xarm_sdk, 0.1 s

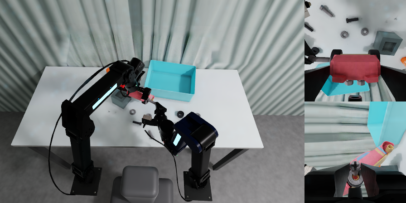R 345 -58 219, 96 27 -6, -7 0 -100, 21. L 377 55 268, 27 -11 -96, 38 92 0, 93. Camera -142 -32 1003, 54 0 -84, 4 -100 2
right.set_servo_cartesian([345.3, -58.3, 218.8, -93.7, 1.0, -74.3])
right.set_gripper_position(182)
left.set_servo_cartesian([377.2, 55.2, 267.8, 179.9, 16.8, 157.5])
left.set_gripper_position(818)

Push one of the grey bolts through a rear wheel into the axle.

right.set_servo_cartesian([347.6, -49.2, 218.4, -93.9, 0.6, -73.4])
right.set_gripper_position(0)
left.set_servo_cartesian([377.3, 55.6, 267.8, 179.7, 16.8, 157.5])
left.set_gripper_position(463)
